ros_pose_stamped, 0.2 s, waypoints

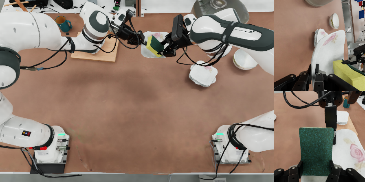R 411 -105 327, 12 70 -70, 98 -18 -1, 54. L 467 -32 292, -13 -82 -56, -23 -53 82, 10. Camera -92 7 1032, 36 1 -93, 0 -100 -1
right_pose: {position: {x: 0.4112, y: -0.1050, z: 0.3274}, orientation: {x: -0.709, y: -0.591, z: -0.292, w: 0.250}}
right_gripper: {position: 0.0536}
left_pose: {position: {x: 0.4674, y: -0.0319, z: 0.2924}, orientation: {x: 0.874, y: -0.134, z: -0.002, w: 0.468}}
left_gripper: {position: 0.0102}

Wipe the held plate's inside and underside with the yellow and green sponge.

right_pose: {position: {x: 0.4802, y: -0.1103, z: 0.3092}, orientation: {x: -0.705, y: -0.598, z: -0.289, w: 0.249}}
right_gripper: {position: 0.0136}
left_pose: {position: {x: 0.4661, y: -0.0341, z: 0.2937}, orientation: {x: 0.882, y: -0.034, z: -0.062, w: 0.467}}
left_gripper: {position: 0.0002}
